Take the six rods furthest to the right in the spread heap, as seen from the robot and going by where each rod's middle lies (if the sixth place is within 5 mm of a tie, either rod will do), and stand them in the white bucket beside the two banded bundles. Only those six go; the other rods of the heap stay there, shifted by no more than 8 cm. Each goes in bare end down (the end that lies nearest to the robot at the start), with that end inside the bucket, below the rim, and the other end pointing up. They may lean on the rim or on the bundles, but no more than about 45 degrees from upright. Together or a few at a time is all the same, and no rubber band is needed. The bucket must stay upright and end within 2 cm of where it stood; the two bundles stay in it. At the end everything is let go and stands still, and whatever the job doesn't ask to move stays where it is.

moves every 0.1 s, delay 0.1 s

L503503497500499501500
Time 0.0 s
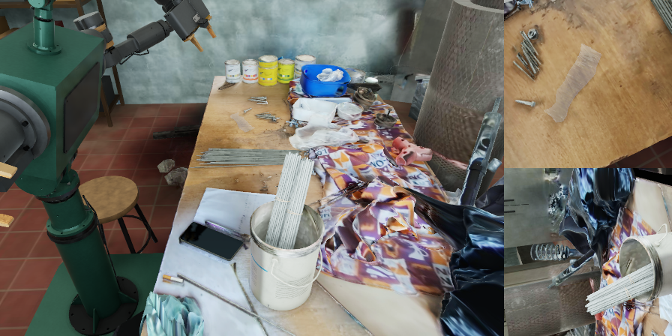C536 R429570331592539503461592497072e350586268 L461595567553585504452534419072e424581624

L505507496500497503500
L511513490499495506500
L517518484498493508500
L523525477497490510490
L528530473496488512490
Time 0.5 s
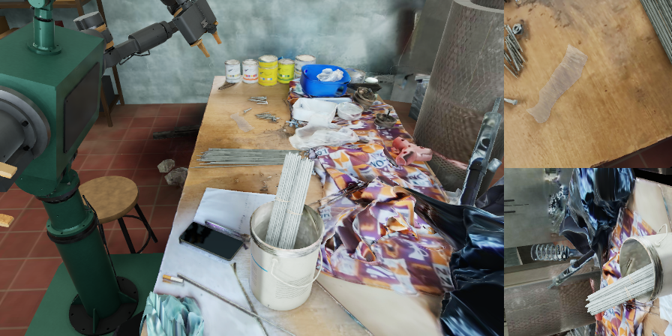C536 R429570331592539503461592497072e350586268 L468600560546589506457527414070e430581618

L530533469496488514489
L531534468496487514492
L531533468496487514490
L533534467496487514492
L531532469496487513490
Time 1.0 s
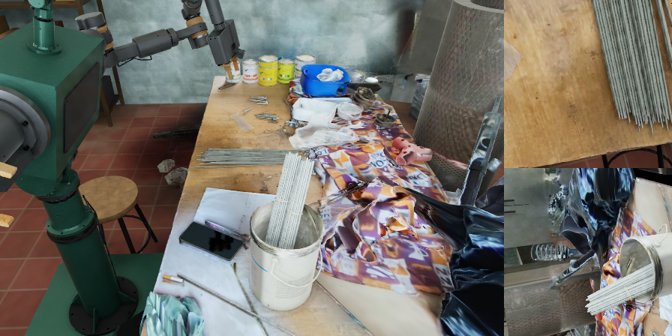C536 R429570331592539503461592497072e350586268 L486616543523597505476510404053e445583602

L529531470496487513493
L524526475497490511493
L519522480498492509495
L512515487499495507500
L506510493499497505500
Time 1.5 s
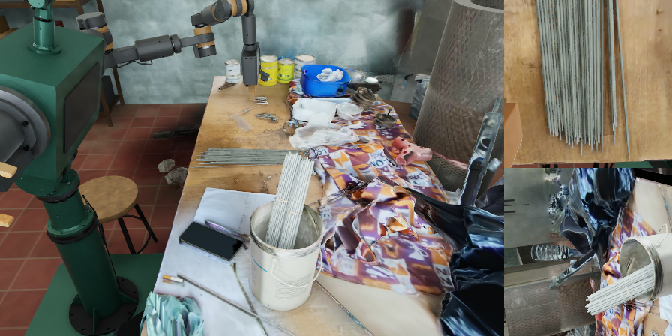C536 R429570331592539503461592497072e350586268 L500628529504600500495501400043e454586586

L502506498500498502500
L499504501
L498502501
L498502502
L498502502
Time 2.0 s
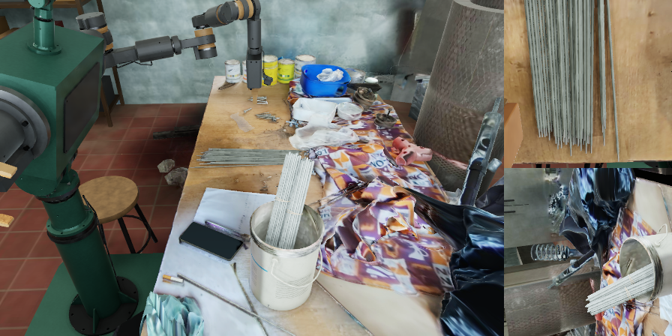C536 R429570331592539503461592497072e350586268 L501630527502600500496500400043e455587583

L498502502
L499501501
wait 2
L497506500500500501495
L495512500500500501495
L490524501500499500492
L484535502500499500493
L478549502500499500487
L474558502500498500489
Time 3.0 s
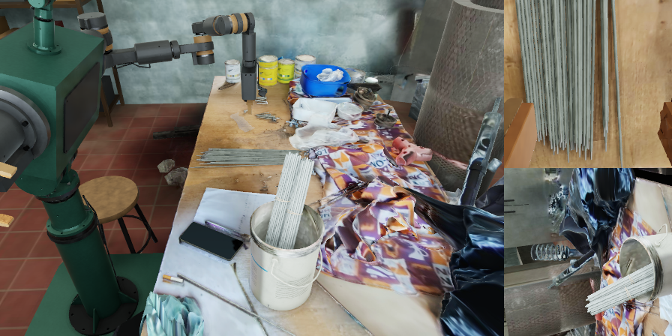C536 R429570331592539503461592497072e350586268 L496642528501600500497500400032e453595587

L474561502500498501487
L476561501500499501490
L481556498500499501491
L486551496500499501494
L492543494
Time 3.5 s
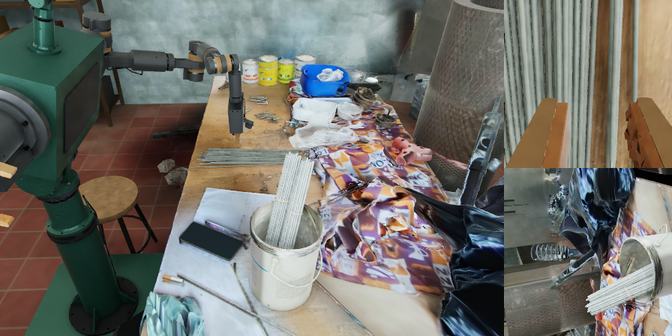C536 R429570331592539503461592497072e350586268 L485672527502600500500500400015e446612593

L496538494
L498527495
L498517496
L499508498
L500502500
